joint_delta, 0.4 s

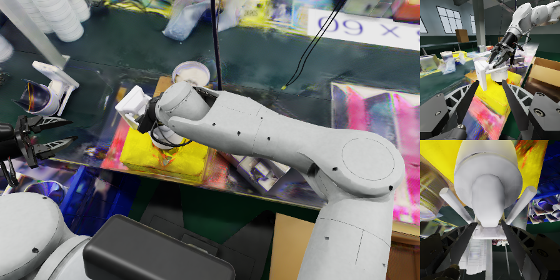R joints -2 -85 -12 -92 -83 -36 13, 357 270 208, 16 66 -73, -97 24 0, 56. L joints 29 39 21 -104 -81 -39 -60, 211 409 259, 73 -62 -28, -64 -77 0, 54. Camera 115 -32 818, 35 14 -93, 38 -92 0

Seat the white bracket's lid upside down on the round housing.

R519529518459523482514501 L500500500500500500500501
